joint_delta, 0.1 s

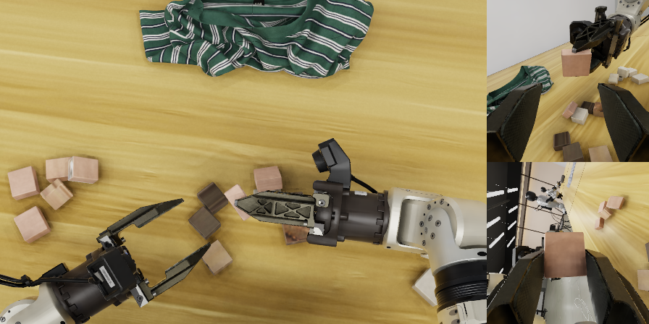R joints -32 -24 23 33 58 60 61, 260 2 157, -1 100 -9, 32 -8 -94, 31. L joints 21 28 -18 2 -9 -37 -29, 226 59 155, 66 -75 2, -73 -65 -23, 48. Camera 93 -19 774, 32 5 -95, 16 -99 0

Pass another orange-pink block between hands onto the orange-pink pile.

R521505475486533522485469 L492469487539505448496501
